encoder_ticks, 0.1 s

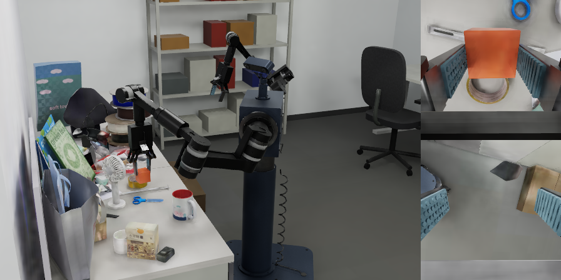R joints 52 0 -108 103 123 -20, 351 -487 204, 29 1 -96, 64 -75 19, 84. L joints -23 50 -66 80 -110 22, 521 354 100, 0 0 -100, 76 65 0, 49. Torso joints 81. Base. Head 50 37. Camera -101 2112 911, 17 -92 -34, -98 -18 0
2636,2049,822,3216,3445,1820,84,1792,2620,1300,2955,793,2297,49,81,0,0,2048,2621,2475

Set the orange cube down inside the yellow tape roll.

2636,2049,822,3216,3445,1820,84,1807,2751,1434,2961,807,2317,45,81,0,0,2047,2620,2475
